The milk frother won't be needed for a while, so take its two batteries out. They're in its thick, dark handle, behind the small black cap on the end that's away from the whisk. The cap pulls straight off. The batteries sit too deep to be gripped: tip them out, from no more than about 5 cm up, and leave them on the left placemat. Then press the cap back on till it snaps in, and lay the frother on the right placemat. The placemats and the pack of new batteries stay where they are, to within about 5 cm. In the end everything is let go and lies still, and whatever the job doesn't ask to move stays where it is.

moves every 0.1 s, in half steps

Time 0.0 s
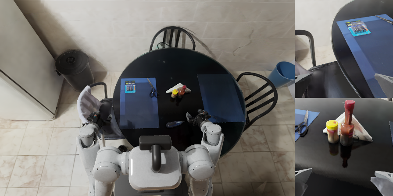C562 R585778372479558579596498527080e579765250 L432778369520558579597501475079e443764245

R496502499499490497483 L512502502500506500471
R492506497499480497483 L524506504500512500471
R491510495497472495490 L537510504499520497483
R492514493496466494500 L545512504497526497500
R491514495494462494500 L546514507498526499500
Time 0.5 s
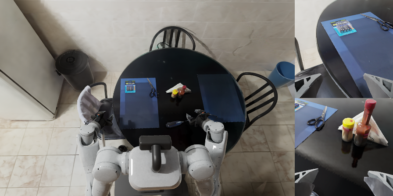C562 R582780371463560571587496548064e589762252 L440780369532558575592500461051e439763247

R491516495494462492500 L548514508498526499500
R489512496496462492500 L551514506499526497500
R489512496496462494500 L548512508499526497500
R489512496496462494500 L549512506499526497500
R489514496496464492500 L546512507498526499500
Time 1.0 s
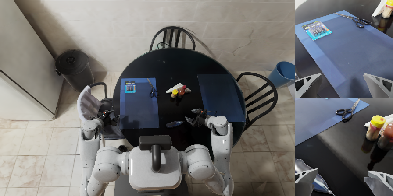C562 R579783369446565552566494575064e604755259 L453783371549558565580498441051e431762252

R489514496496462492500 L548512508498528499500
R489514496496462494500 L548512508499528497500
R490514499497462495500 L548512508499526497500
R488516498497462495500e556452548 L549512506498526499500
R488518498496462494500e557444551 L549512506498526499500
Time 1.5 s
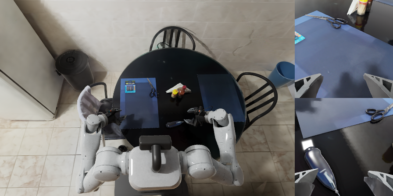C562 R575787367434569530536494593064e615748270 L465786372564558550564497423051e424762262

R494524494495462490500 L546512507499526497500
R489524494496462492500 L546512507499526497500
R488522498496462494500e525464563 L548512508498526499500
R489524501496462494500e522464566 L548512508498526499500
R496524501497466491500 L544512506498524499500
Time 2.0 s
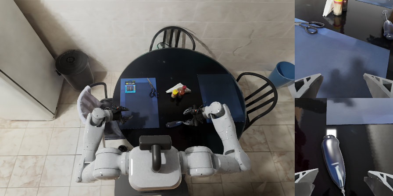C562 R572794365433574503502497600064e622739285 L477789373574558534545494411051e421762273

R495514503499478496500 L528508505498516499500
R492510504501482498500 L522506505498514499500
R494514500499482497500e505482535 L522506505500514500500e486490529
R491514501499482497500e507476536 L522506503500512500500e484488528
R501510503499484496500 L518506502500510500500
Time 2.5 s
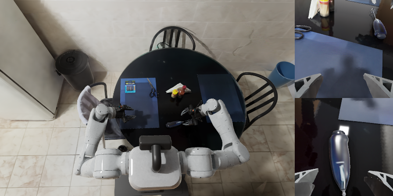C562 R570798364435576491484499599064e622737293 L483791374578557524534494406051e419760281

R497504501499490497500 L512504502500506500500
R495504503500494500500 L509502503498506499500
R497506501500492500500e506478519 L510502501498506499500
R497506501499492497500e509472522 L509502503500506500500e489490515
R504504501499492496500 L510504501500506500500e487488513
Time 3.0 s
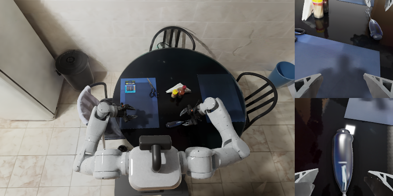C562 R570799364437576485477500597064e622735297 L486791375580557519528493404051e418760284

R499504502501492498500 L508506501500506500500
R497504501500492500500 L508504501
Re504486512 L504500501
Re506482508
R506500502
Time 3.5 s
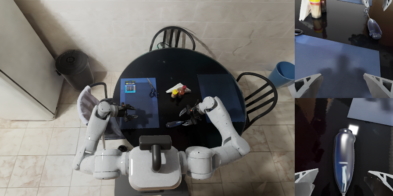C562 R569800364438576482473500596064e622733300 L487792375580557518527493404051e418759286

hold
hold
hold
hold
hold
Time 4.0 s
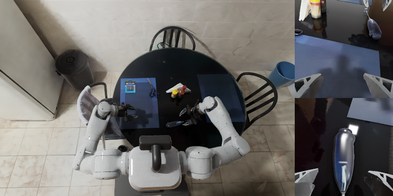C562 R569800364438576483473500596064e622733300 L487792375580557518526493404051e418759286

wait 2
R475512494
R451526488
R459524484
R467526485
R470528490e497498508
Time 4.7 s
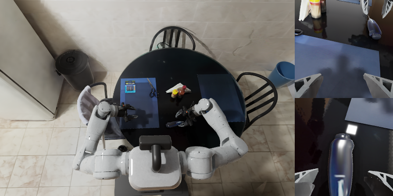C562 R561805363438576484474499596064e621735300 L487792375580557518526493404051e418759286

R465530486e499498510
R480518491
R487516496
R491518497
R493520496
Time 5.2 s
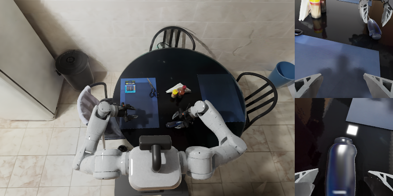C562 R557810362438576483473499596064e620736301 L487792375580557518526493404051e418759286

R495518496
R495516496
R495510496e502494507
R496510494e502492507
R501508498
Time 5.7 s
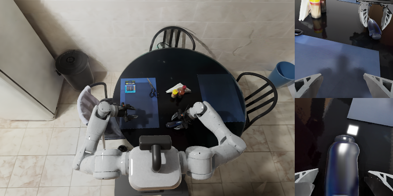C562 R556813361438576483473500596064e620736302 L487792375580557518526493404051e418759286

R498510499
R496510501
R496506499500500500460
R498502499500500500460
R500500500500500500460
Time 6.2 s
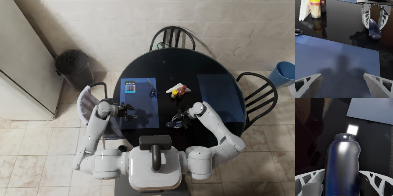C562 R556814361438576483473500596042e619736302 L487792375580557518526493404051e418759286

R501500498500500500460
R501500498500500500460
R501502498500500500460
R498500499
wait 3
R484484509 L510508501
R468470519 L520514504
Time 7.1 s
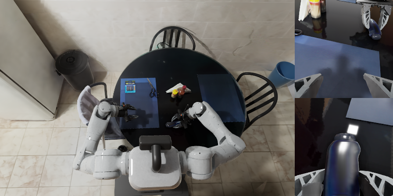C562 R554813361438577483474501597042e619737303 L488792375580557518526493404051e419759286

R448468531504498501490 L525518506
R437476538506498502490 L527518507
R438482534 L525518506
R440486535504500501490 L525518506
R439490539504500501490 L525518506e509504511
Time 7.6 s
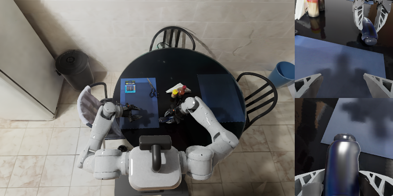C562 R540809370438577485474498596042e613740310 L495797376580557518527492404051e422762288

R439492537506500502490 L525516506e507502511
R442494535 L523516506
R448496531 L522516505
R453494527504500501490 L520514504
R465496524 L515510505
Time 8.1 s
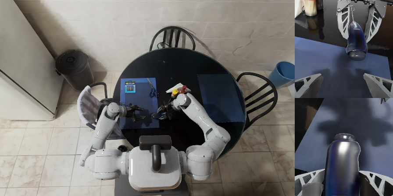C562 R527808377437577487474495596042e605744317 L500801377580557517526492404051e425763290

R478496516 L509506503
R480496515 L507506504
R483498513 L507506504
R482498511502500501490e493492515 L508506503
R486496510e497490514 L506504502
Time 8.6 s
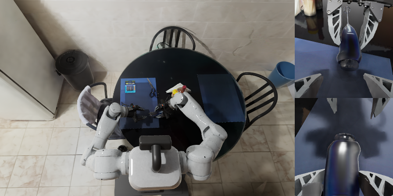C562 R523808379437577488474494596042e602744320 L502802378580557517526492404051e426763291

R491496508 L503504503
R491496509 L503504503
R487498506 L503504503
R489496507 L504502501
R491496508 L501502503
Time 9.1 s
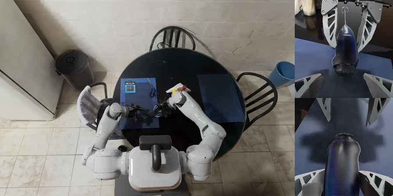C562 R520808381437577488474494596042e600744322 L503803378580557517526492404051e427764291

R494498506
R497498503
hold
R499498502
R499498502
R499498502
R499498502
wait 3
L508508501500502500493
L516514501500502500493
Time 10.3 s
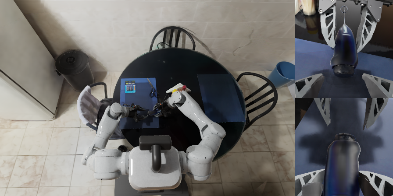C562 R520808381437577488474494596042e600744322 L504804379580557517526493404047e427764292

L515512501
L510510501
L508510503
L508510501
L508508501
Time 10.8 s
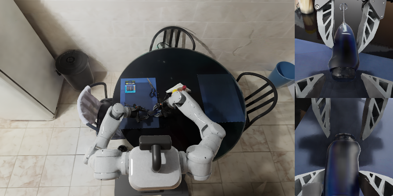C562 R520808381437577488474494596042e600744322 L507806379580557517526493404045e429765292

L506506500
L506506500
L506508500
L506506500
L502502501498500499460
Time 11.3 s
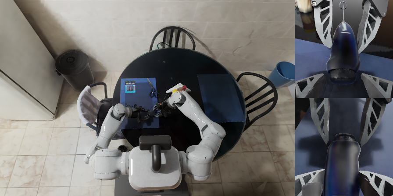C562 R520808381437577488474494596042e600744322 L508808379580557517526493404038e430765293

L499500502498500499460
L500500500499500497470
L500500500500500500471
L500500500500500500471
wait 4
L496500499
L492500497
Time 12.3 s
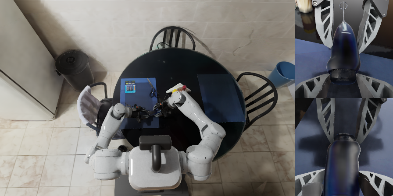C562 R520808381437577488474493596042e600744322 L508808379581557517525492404030e430765293

L485500495
L479500493
L469498492
L465496491
R502502501503500492490 L461494489
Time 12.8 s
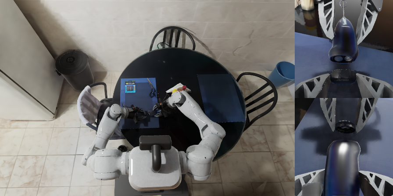C562 R520808381438577489474494596042e600744323 L502807377581556517525492404030e427764291

R504502501504500487490 L463492490
R499500502507498479490 L473494493
R501502503509498472490 L480494496
R494496500510498470490 L491496495
R492492499510498470490 L496500499
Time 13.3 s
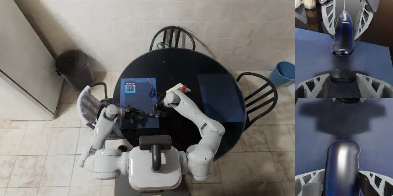C562 R521809382457590494473494596042e598741326 L497806376581557517526492404030e424763289

R492486499511498468490
R492484499511498468490
R490482499510496470490
R490484499508496469490e468462544
R495488503506498481490e483466532
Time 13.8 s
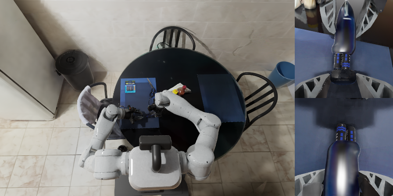C562 R520807381483599501471494595042e593736333 L497806376581556517526492404030e424763289

R503492505504498493490
R517498506
R522500505
R525500508
R527500509e517480499
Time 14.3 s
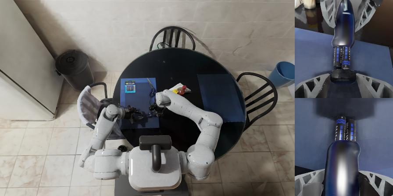C562 R524806382485599502470494595042e595733334 L497806376581557517525492404030e424763289

R517500506e513478504
R518498508
R516496508
R517498506
R513498504
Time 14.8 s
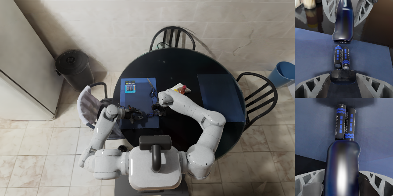C562 R529806384486599502470494595042e598730334 L497806376581557517525492404030e424763289

R509496503
R509496505
R508494503
R509494503e507482504
R506496502e506482506
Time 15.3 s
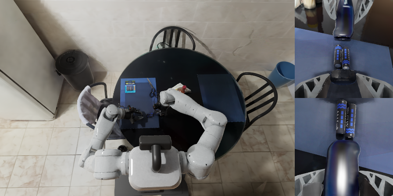C562 R531805384485599502470494595042e599728334 L497806376581557517525492404030e424763289

R505496504
hold
hold
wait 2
R496500501496500513490 L506500500
R492500499493500527490 L512502502
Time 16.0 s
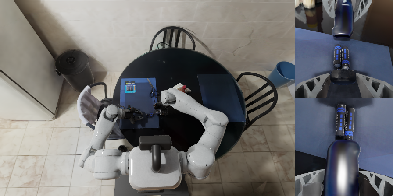C562 R530804384479598500470493595042e600728333 L497806376581557517525492404030e424763289

R498504499492502531490 L517502506
R497506495489502532490 L516502508
R491506495489502532490 L515502507
R487508496490502530490 L515504505
R475514492490502530490 L517504506
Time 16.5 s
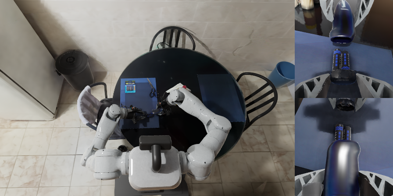C562 R526805383451587493472492596042e604732328 L501807377581557516525492404030e427764290

R468518489489502532490 L517502506
R468520487491502527490 L515502507
R472518489493502521490 L515502507
R482512492496500511490 L516502508
R493508496 L518500508
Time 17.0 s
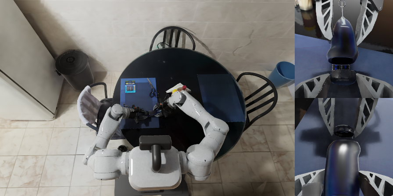C562 R520808381437577489474493596042e603737326 L505808378581557516525492404030e429765292

L516498508
L517498506
L517498506
L515500505
L513498504
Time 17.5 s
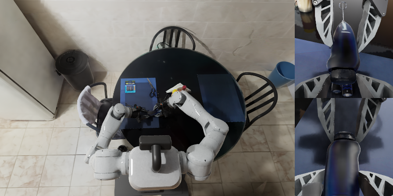C562 R520808382437577489474493596042e603737326 L508808379581557517525492404030e431765293

R496498499 L511498504
L511498504
L514498503
R496498499 L516496503
R494496498 L516496503
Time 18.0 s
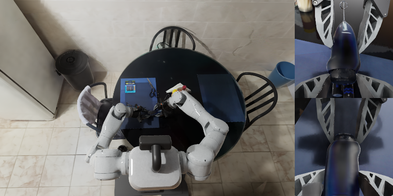C562 R521809382437577489475493597042e603737326 L510809380580557517526492404030e432766294

R493496496 L515494501
R491494495 L513494500
R489494494 L511494499
R489494494 L511494499
R489494494 L511494499
R489494494 L511494499
R489494494 L511494499
R489494494 L511494499
R489494494 L503494497501500498540
R489494494 L496494494501500498540
R493496496 L489494494501500498540
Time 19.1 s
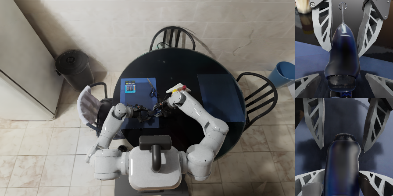C562 R520808381436576489474493596042e603737325 L510808379581557517526492404063e431765293

L484498497500500500523
R530492506500510500490 L472478495500500500508
R556484510498518499490 L458460492
R575484515498522499490 L447450495
R573484514500522500490 L446448492
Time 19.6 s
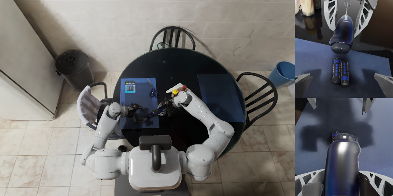C562 R530804383435576495485493599042e609734321 L501801377581557516525492404078e425763291

R576486513500524500490 L446446491
R548492508498514499490 L466464495
R551496506498514499490 L473474497
R560494509498520499490 L473474493
R582496515499524497490 L466468495
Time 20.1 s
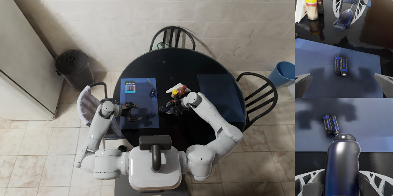C562 R545802386435576506502494600042e617731314 L492792375581557516525492404078e419760289

R550498508500514500490e518498472 L480478497
R550498508500516500490e516500472 L492490499
R563498508497520501490
R580498512498524499490
R554500508501516498490
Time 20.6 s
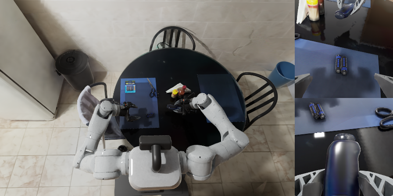C562 R559801389436575516518494598042e621728307 L490790375581557517525492404078e418759288

R552500507498516499490
R562500510497520501490 Le489492501
R582500515499524497490 Le489490501
R554502508499516497490
R552502509498518499490
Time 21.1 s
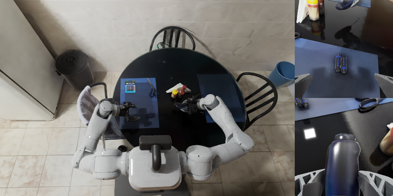C562 R572800392439575525533495594042e625725303 L490790375580557517526492404078e417758288

R563502515499522502490
R583502517498526499490
R554502509499516497490
R551502513499518497490e503504486
R561504518500524500490e503506486
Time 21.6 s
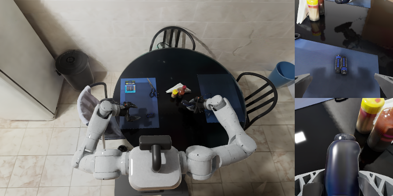C562 R587800396444575535549496587042e626724300 L490790375581557517526492404078e417758288

R571506520499528502490
R571508520497528501490
R574506525498530499490
R565506521498526499490
R564506523498526499490
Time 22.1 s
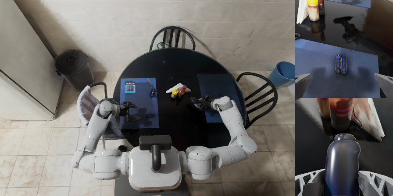C562 R603801402453575546569497573042e626725298 L490790375581557517526492404078e417758288

R568508529498530499490
R555506525498526499490
R552506528499526502490
R560506535499530502490
R552506528500526500490
